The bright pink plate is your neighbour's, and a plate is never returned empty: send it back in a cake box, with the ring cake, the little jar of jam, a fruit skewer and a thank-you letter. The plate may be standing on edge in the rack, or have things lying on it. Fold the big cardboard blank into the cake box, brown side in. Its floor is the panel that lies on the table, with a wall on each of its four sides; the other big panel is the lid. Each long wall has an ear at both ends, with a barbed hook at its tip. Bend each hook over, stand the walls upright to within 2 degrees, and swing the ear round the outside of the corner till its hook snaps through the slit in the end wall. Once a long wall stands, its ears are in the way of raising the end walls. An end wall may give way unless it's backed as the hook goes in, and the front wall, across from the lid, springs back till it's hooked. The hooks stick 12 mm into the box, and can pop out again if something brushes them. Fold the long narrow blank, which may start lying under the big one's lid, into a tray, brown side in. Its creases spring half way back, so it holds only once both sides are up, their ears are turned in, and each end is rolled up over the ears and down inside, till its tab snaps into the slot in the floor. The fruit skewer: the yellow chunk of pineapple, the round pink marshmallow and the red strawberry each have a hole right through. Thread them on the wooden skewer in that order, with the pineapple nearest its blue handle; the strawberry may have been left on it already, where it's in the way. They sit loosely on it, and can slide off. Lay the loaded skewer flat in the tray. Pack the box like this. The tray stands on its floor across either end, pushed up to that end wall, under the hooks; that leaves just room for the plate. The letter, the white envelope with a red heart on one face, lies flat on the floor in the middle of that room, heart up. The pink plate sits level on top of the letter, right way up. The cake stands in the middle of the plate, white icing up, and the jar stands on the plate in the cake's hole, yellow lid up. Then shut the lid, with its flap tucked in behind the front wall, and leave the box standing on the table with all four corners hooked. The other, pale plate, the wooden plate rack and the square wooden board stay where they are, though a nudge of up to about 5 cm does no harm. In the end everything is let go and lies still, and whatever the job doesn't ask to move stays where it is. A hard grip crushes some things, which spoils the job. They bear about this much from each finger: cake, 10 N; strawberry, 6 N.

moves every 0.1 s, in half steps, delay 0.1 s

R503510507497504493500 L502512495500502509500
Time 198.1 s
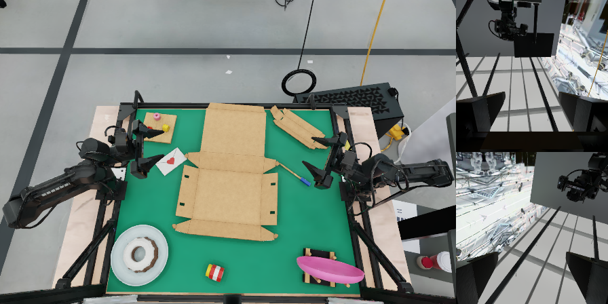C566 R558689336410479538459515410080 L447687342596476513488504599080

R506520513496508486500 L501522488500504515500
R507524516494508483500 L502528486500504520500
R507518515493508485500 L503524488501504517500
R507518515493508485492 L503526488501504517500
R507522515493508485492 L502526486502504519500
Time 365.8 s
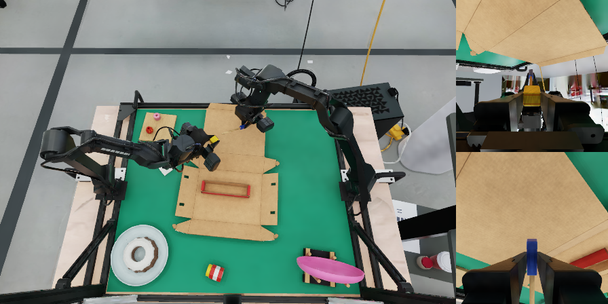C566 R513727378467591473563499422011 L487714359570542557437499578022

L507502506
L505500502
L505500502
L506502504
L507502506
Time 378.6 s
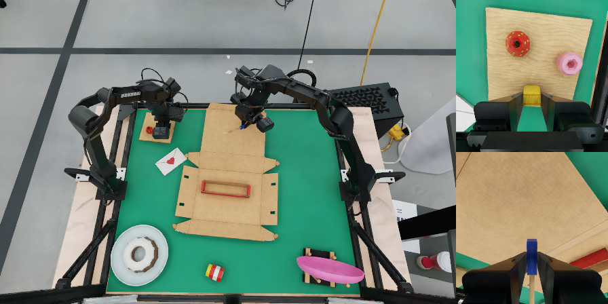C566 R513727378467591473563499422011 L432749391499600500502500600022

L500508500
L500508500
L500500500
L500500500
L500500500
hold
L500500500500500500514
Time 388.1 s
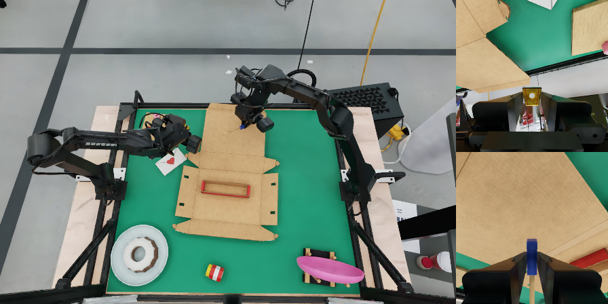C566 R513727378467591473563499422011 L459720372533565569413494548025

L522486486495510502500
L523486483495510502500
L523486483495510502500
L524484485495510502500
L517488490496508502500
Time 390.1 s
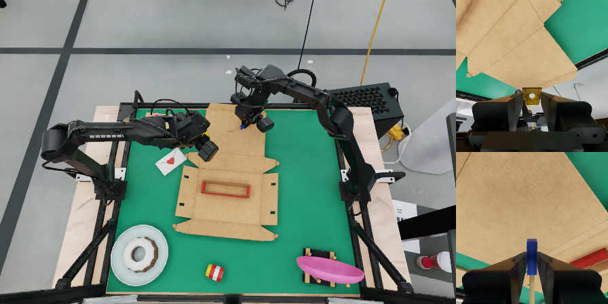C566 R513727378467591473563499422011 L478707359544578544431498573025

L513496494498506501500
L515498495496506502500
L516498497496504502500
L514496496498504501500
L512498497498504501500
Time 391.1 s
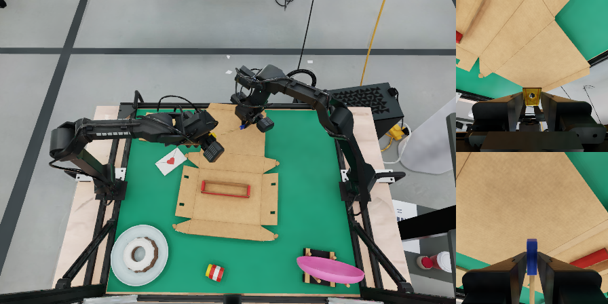C566 R513727378467591473563499422011 L484706357546580538436499577025

L507504506
L509504505
L510502507
L509504505
L509504505
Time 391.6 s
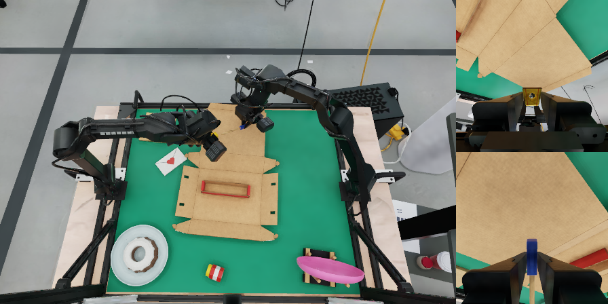C566 R513727378467591473563499422011 L485707358545580538436499577025

L509504505
L504502505
hold
hold
hold
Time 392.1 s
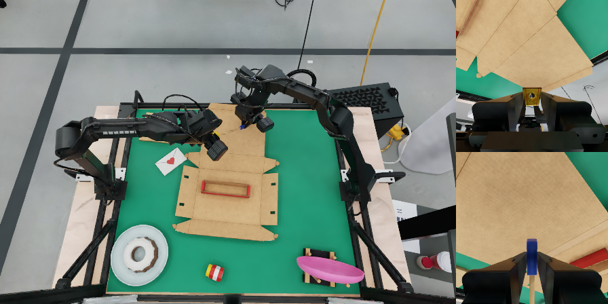C566 R513727378467591473563499422011 L486708359546580538436499577025

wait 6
L503502501
L502504505
L504502505
L504502505
L506504504
L506504504
L503504503
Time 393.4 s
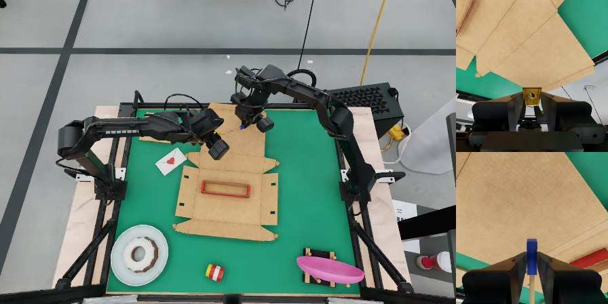C566 R513727378467591473563499422011 L488709360546580538436499577025

L504502505
L506504504
L507504506
L504504505
L506504504
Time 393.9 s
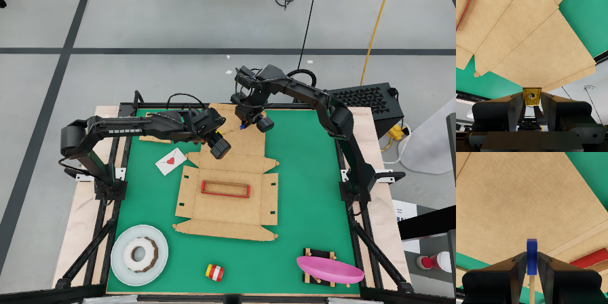C566 R513727378467591473563499422011 L489710361546580538436499577025

L506506504
L506506504
L504504505
L504504505
L505504506
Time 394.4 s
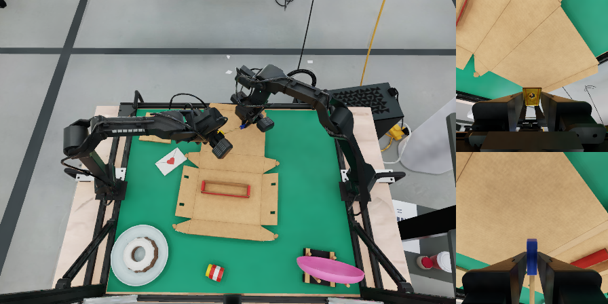C566 R513727378467591473563499422011 L490711362546580538437500577025

L507504506
L505504506
L504504505
L505504506
L505504506
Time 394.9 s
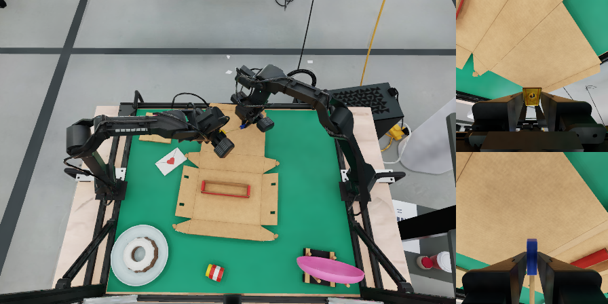C566 R513727378467591473563499422011 L492712363546580538437500577025

L504504505
L502504504
hold
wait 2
L505506506
L511510510
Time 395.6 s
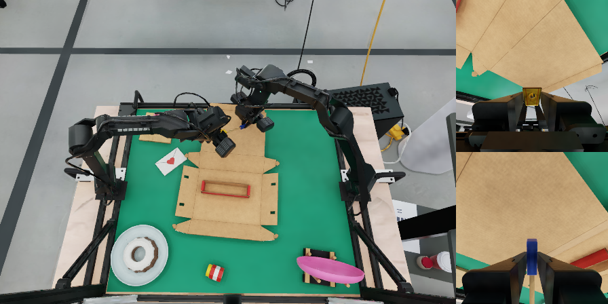C566 R513727378467591473563499422011 L493713364546580538437500577025

L516510512
R500500500500500500504 L516510512
L510506507500502500514
R500500500500500500490 L503502503500502500514
L500500500500500500510
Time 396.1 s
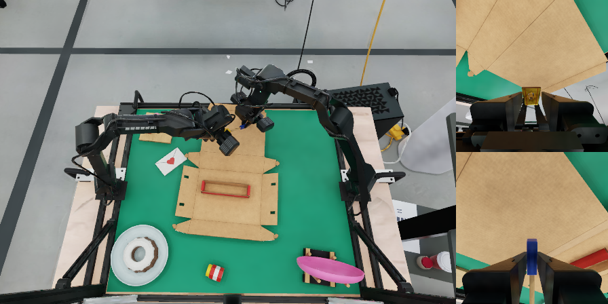C566 R513727378467591473563499422011 L495715366546581538437499578037

R501500502500500500504
hold
R500498500500500500490
hold
L494494492
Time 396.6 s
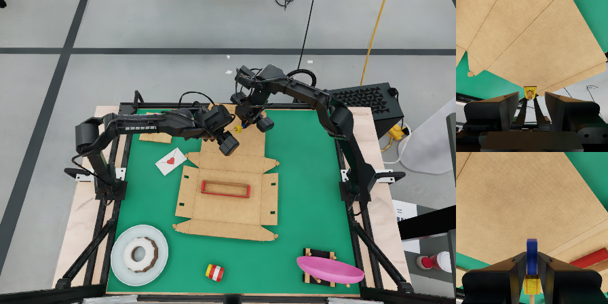C566 R513727378467591473563499422011 L496715366546581538437499578038

L485488487
L479484483
L479484483
L479486483
L479484483
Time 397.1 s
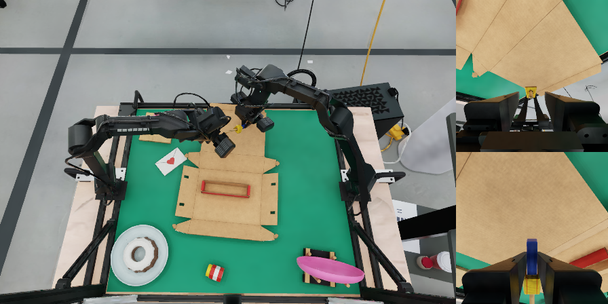C566 R513727378467591473563499422011 L491712362546581538437499578038

L480484485
L480484485
L475488487
L474488490499500503500
L484492494
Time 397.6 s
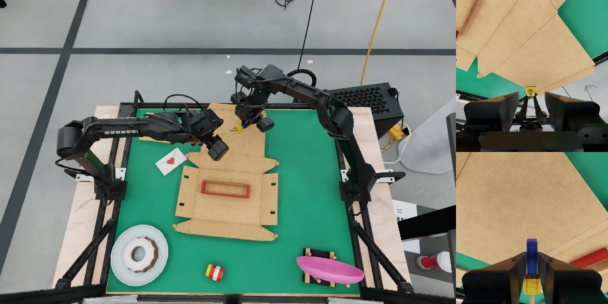C566 R513727378467591473563499422011 L486708359545581538437499578038

L484500503496498502500
L478504510496496502500
L473508514495496504500
L473508512495496504500
L475508513495498504507
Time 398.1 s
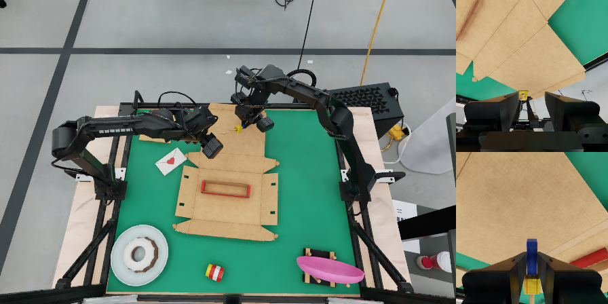C566 R513727378467591473563499422011 L480709361542583536435500576038

L476508515495498504507
L476508515495498504505
L476510515495496504500
L476510515495496504500
L476508515495496504500
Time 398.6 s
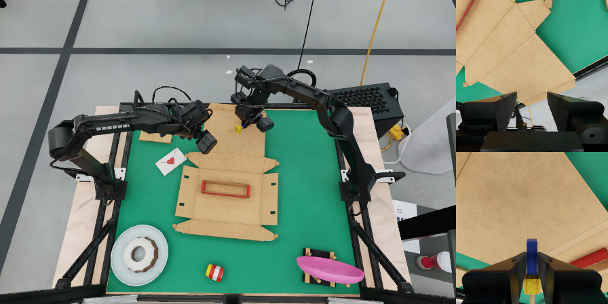C566 R513727378467591473563499422011 L474711365538586534432501574045

L476510515495498504500
L480508513495498502500
L482508513495498502500
L478508514495496504500
L476510515495498504500
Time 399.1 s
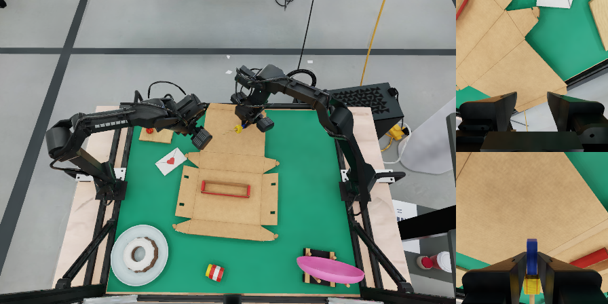C566 R513727378467591473563499422011 L469714369534589531430502572045

L476510515495498504500
L476508515495498504500
L476508515495496504500
L476510515495496504500
L480508513
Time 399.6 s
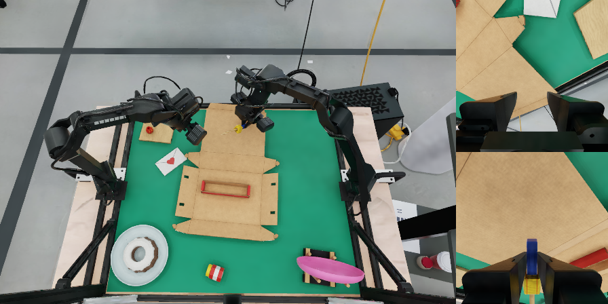C566 R513727378468591473563499422011 L463716373530591529428502569045

L480506513497498503509
L480508513495496504509
L478508514495496504505
L476510515495498504500
L477510517495498504500
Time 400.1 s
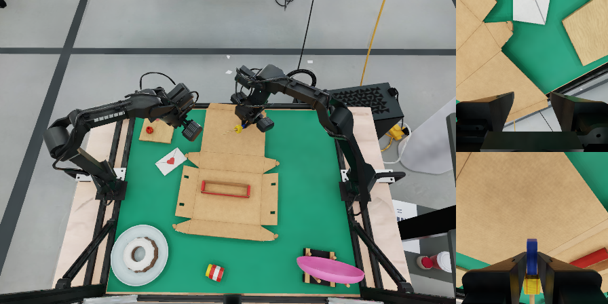C566 R513727378468591473563499422011 L458718376526593526426502567053

L476510515495498504500
L478508514495496502500
L482508513495498502500
L480508513495498504500
L478510514495498504500
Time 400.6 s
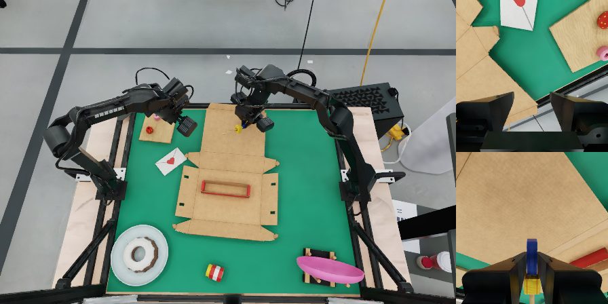C566 R513727378468591473563499422011 L452720380522595523424502566053

L478508514495496504500
L477510517495496504500
L476510515495496504500
L476510515495498504500
L476510515495498504500
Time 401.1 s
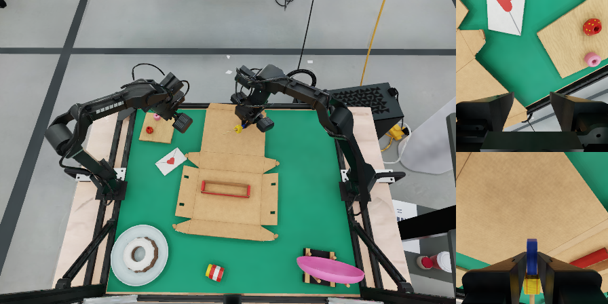C566 R513727378468591473563499422011 L446723384518596520422502563053

L482508513495498504500
L482506513495496504509
L481508515495496504509
L476510515495496502505
L476508515495498502500
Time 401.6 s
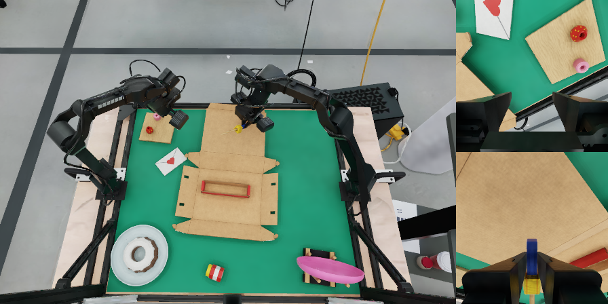C566 R513727378468591473563499422011 L441725388514598516420502560062

L477508517495498504500
L477510517495498504500
L477508517495496504500
L482508513
L482506513497498503500
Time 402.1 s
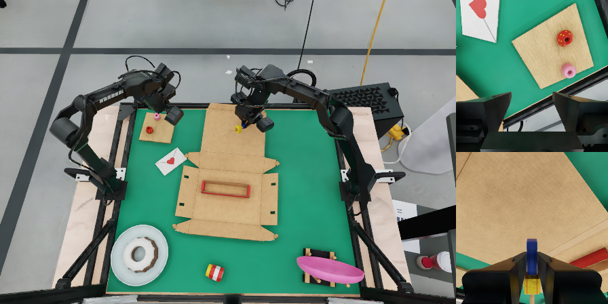C566 R513727378468591473563499422011 L435727392511599513418501558062

L480508513495498504500
L477510517495496504500
L477508517495496504500
L477508517495496504500
L476508515495498504500
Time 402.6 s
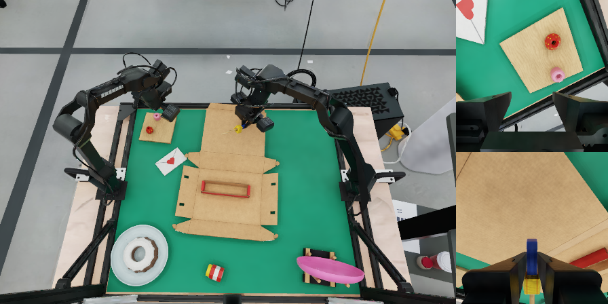C566 R513727378468591473563499422011 L430729396507599509417501556062

L476510515495498504500
L482508513
L482508513497496503508
L482510513495496504508
L482510513495498502505
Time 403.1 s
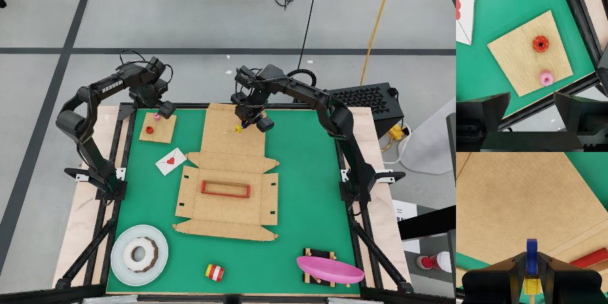C566 R513727378468591473563499422011 L425732399504600505415500553069

L483510512496498502500
L487508510497498503500
L489506509
L489506509499498503500
L488506508
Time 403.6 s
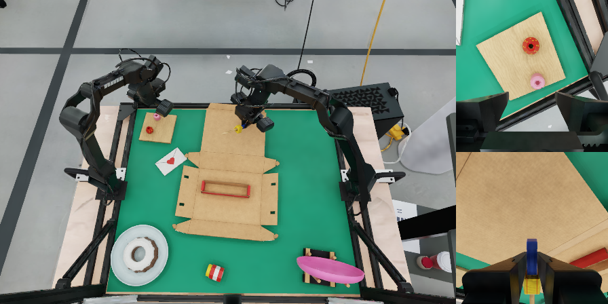C566 R513727378468591473563499422011 L421734401501600502414500552069

L490506507498498501500
L492504506
L492504506496500502500
L494504505
L495504504
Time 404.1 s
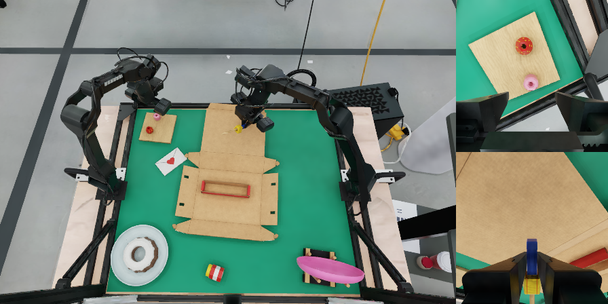C566 R513727378468591473563499422011 L419735403500600500414500551069

L497504503
L499506503500498500500
L499508503
L500508500
L498510501
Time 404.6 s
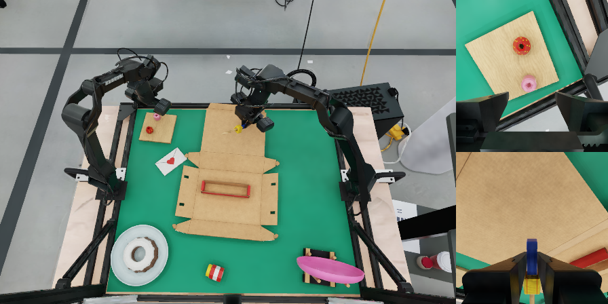C566 R513727378468591473563499422011 L419737403500600500414500551069

L500510500
L498510501
L498508501
L500504500
hold
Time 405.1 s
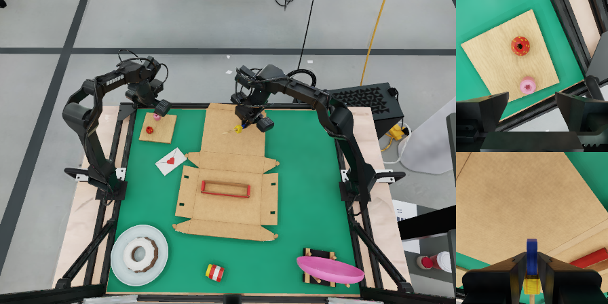C566 R513727378468591473563499422011 L418739403500600500414500550069

hold
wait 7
L501512502
L502524504
L501532502
L502532499
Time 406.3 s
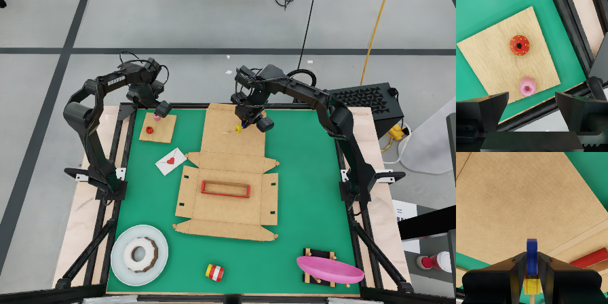C566 R513727378468591473563499422011 L418742404500600500414500550069

L502528499
L500522500
L500518500
L499516498499500503500
L499516498
